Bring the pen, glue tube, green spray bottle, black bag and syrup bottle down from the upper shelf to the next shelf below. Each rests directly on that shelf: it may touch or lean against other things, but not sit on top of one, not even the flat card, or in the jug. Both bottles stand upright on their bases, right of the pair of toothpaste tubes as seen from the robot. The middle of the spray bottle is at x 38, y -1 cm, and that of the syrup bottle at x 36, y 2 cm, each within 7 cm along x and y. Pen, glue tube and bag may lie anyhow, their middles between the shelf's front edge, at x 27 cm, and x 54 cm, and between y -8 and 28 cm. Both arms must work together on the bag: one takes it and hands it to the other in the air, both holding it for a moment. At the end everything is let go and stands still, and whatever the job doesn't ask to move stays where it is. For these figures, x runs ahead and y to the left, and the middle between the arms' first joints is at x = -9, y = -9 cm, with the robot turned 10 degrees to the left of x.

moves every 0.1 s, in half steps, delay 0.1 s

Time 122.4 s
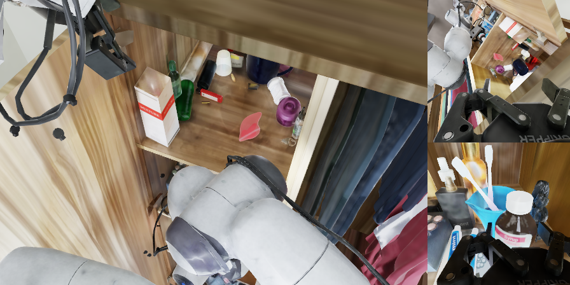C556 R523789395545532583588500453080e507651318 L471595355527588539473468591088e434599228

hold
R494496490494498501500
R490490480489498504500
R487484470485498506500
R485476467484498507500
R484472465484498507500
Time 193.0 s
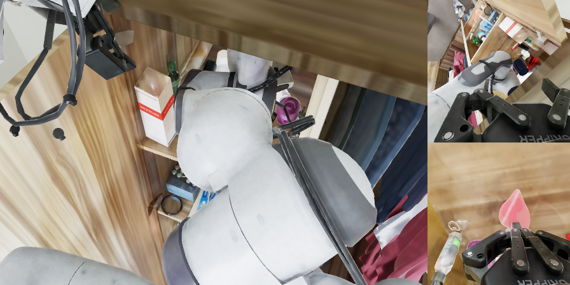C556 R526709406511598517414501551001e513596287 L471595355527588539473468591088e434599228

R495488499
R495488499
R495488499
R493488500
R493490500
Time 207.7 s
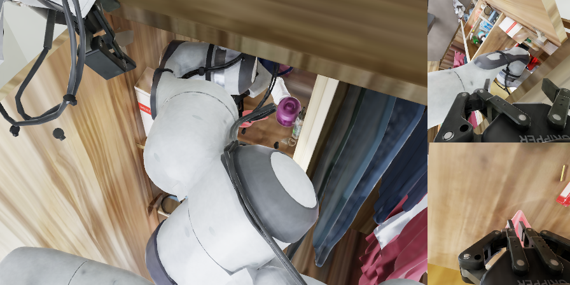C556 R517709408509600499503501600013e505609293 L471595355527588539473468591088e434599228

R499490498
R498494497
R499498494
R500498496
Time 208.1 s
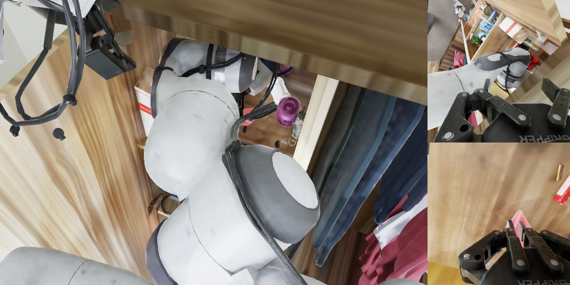C556 R517707408509600499503500600013e505608293 L471595355527588539473468591088e434599228

hold
hold
hold
hold
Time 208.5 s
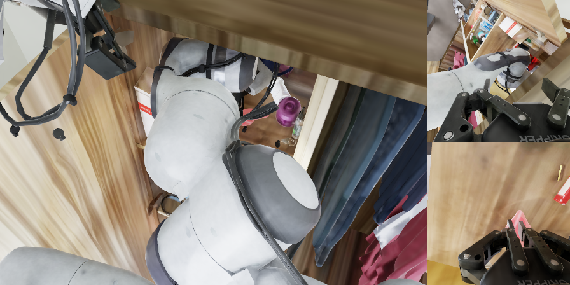C556 R517707408509600499503501600013e505608293 L471595355527588539473468591088e434599228

R497500499500484500490
R497500499502468499490
R496500498502454499490
R496502498502448499490
R498506497503446501490
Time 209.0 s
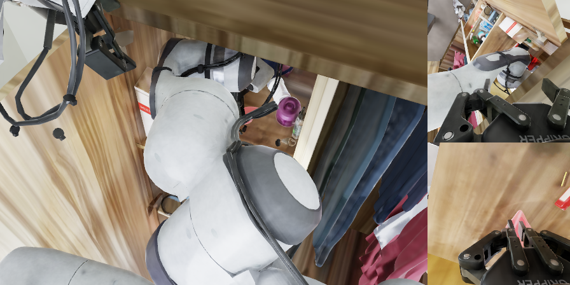C556 R517706408510599500487502599013e505607293 L471595355527588539473468591088e434599228

R497508495503446501490
R497508495504446502490
R496508493504446502490
R496506493504446502490
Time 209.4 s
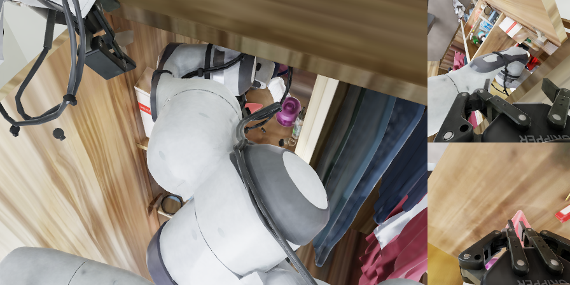C556 R517706408511599503460501592013e507605291 L471595355527588539473468591088e434599228

R496506493504444502490
R496506493504444502490
R496506493504444502490
R495506491503446501490
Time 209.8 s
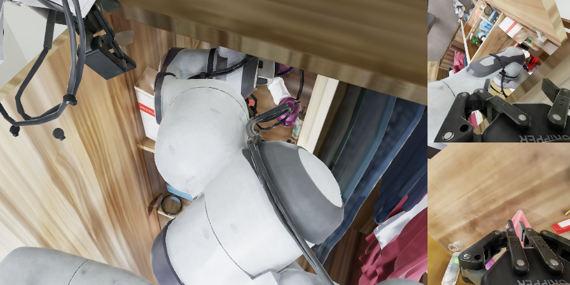C556 R517706408509599506436501577013e509602290 L471595355527588539473468591088e434599228

R495506491503446501490
R493506492504446502490
R494506494504446502490
R494506494504446502490
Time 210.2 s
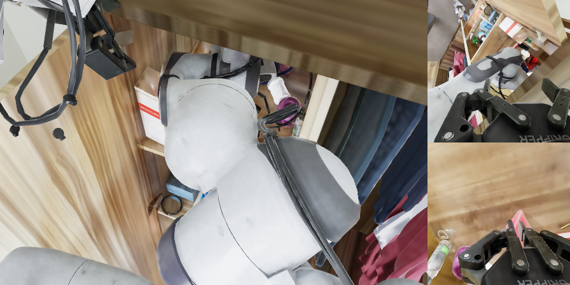C556 R516706407508599509417502556013e512599290 L471595355527588539473468591088e434599228

R495506496504446502490
R496508498504446502490
R497508499504446502490
R498514501504458502490
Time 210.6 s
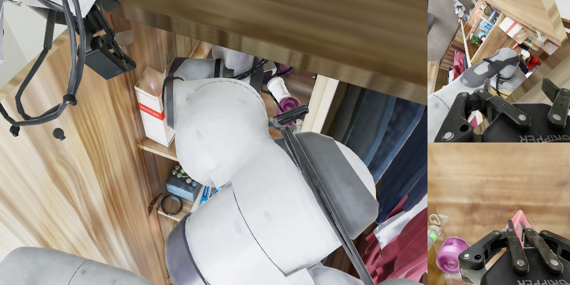C556 R515707406505599512404502527013e515595289 L471595355527588539473468591088e434599228

R498518501502472503490
R499516503502484503490
R499512503504492502490
R500508504504496502490
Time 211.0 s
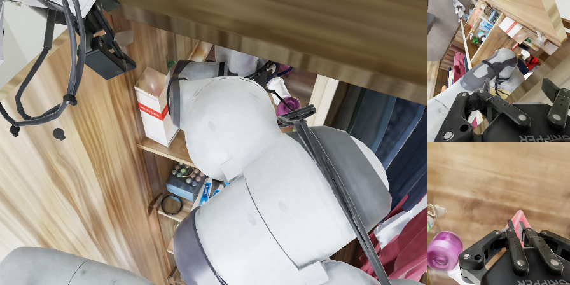C556 R515708406504599512401502516013e517594290 L471595355527588539473468591088e434599228

R500506504
R500506504
R500506504504498502518
R501504502502498503518
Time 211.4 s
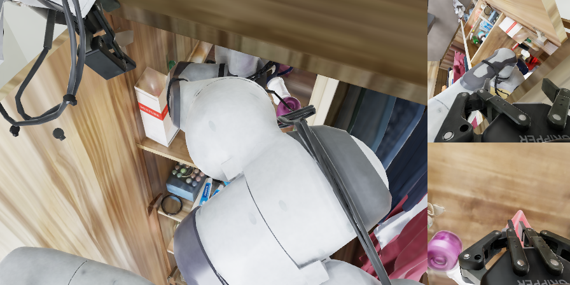C556 R515709406504599513401501516013e517594290 L471595355527588539473468591088e434599228

R501502502502498503518
R500502500501500502510
hold
hold
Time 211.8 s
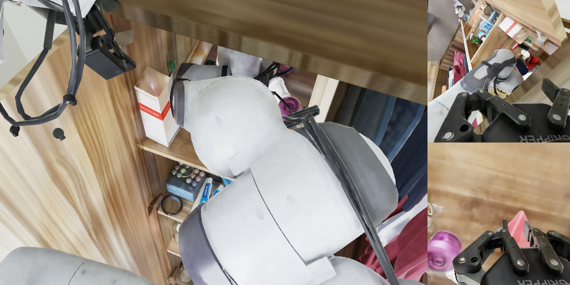C556 R516709406502599514401500515030e518593290 L471595355527588539473468591088e434599228

hold
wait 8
R501490502503500498500
R501478502506502499500
R500466500511502498500
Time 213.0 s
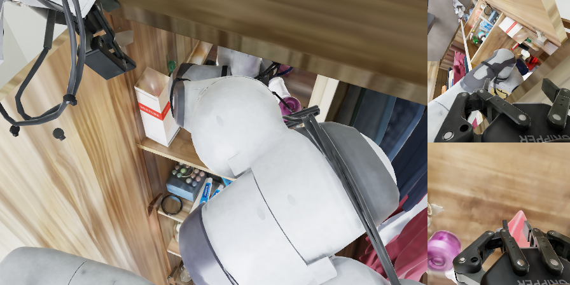C556 R515708407502599515401500515030e518593289 L471595355527588539473468591088e434599228

R501458495514502496500
R499450479523502496508
R498446466532502495508
R495452440535502496523
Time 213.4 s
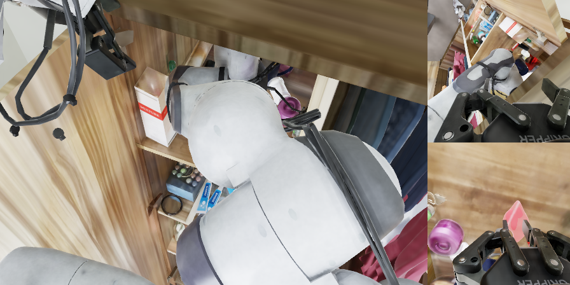C556 R515701409505596527401501515037e518590283 L471595355527588539473468591088e434599228

R492462421533500497516
R493478414527500498531
R496488419520500498520
R502494433515502498517
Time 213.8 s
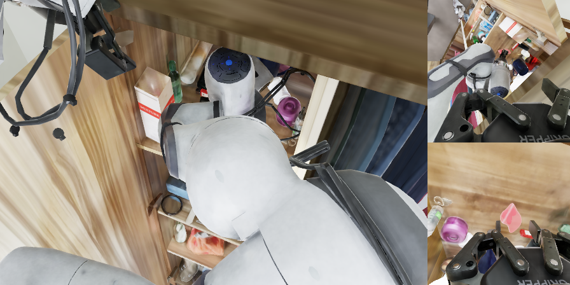C556 R512695398507590543401500514065e520586270 L471595355527588539473468591088e434599228

R506494448511502498524
R507494461509502499519
R509494469509504499519
R508494474509504499507
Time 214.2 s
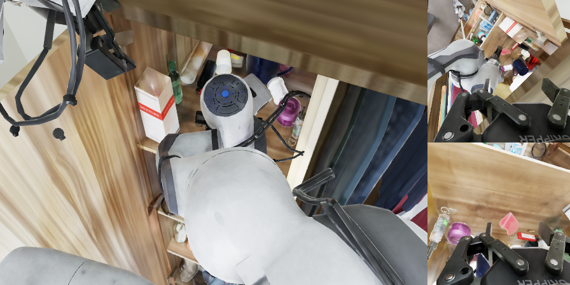C556 R511695392507587548401500514088e521585262 L471595355527588539473468591088e434599228

R507494477506504499500
R507494477506504499500
R508494479506504499500
R508494482508504498500
